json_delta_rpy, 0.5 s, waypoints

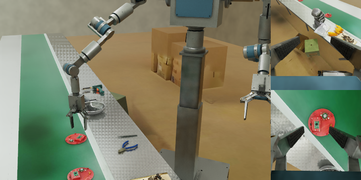R 469 -546 73, -2 1 -100, 12 -99 -1, 78. L 561 406 349, 72 3 -69, 3 -100 -2, 92. Base. Camera 1732 384 875, -86 -38 -34, -41 91 0

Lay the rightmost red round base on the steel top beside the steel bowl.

{"right": {"position": {"x": -1.0, "y": -0.1, "z": -22.0}, "rotation": {"roll": -0.1, "pitch": -0.7, "yaw": 0.3}}, "left": {"rotation": {"roll": 0.3, "pitch": -0.2, "yaw": -0.5}}, "base": {"forward": -0.4, "left": 0.0, "turn_left": -0.1}}
